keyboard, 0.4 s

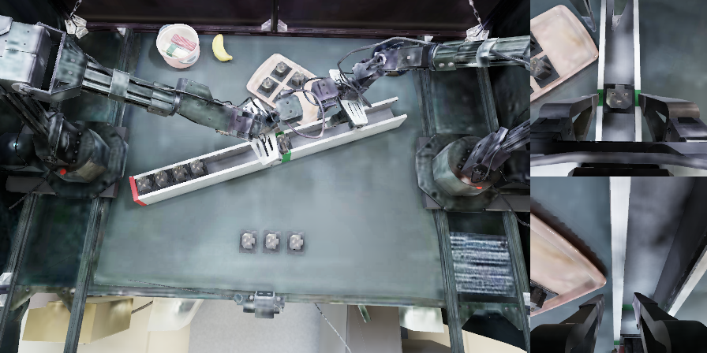R 143 753 381, -46 87 -16, 33 0 -95, 25. L 36 736 320, 53 83 18, 32 1 -95, 49. Camera 813, 0 96 30, 100 1 0

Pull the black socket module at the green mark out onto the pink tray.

R> a28 r19 s34 z29 L> a54 f2 s8 x1
